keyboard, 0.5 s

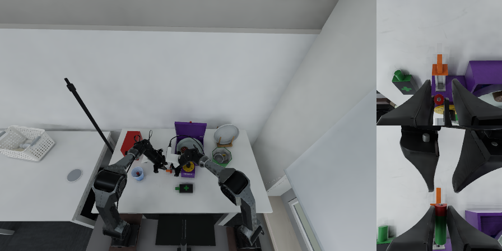R -79 842 413, -50 86 11, 5 -9 99, 14. L -125 846 421, 45 89 -6, 5 4 100, 25. Camera 934, 1 75 66, 100 -2 0

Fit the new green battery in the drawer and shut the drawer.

R> x7 L> d4 f39
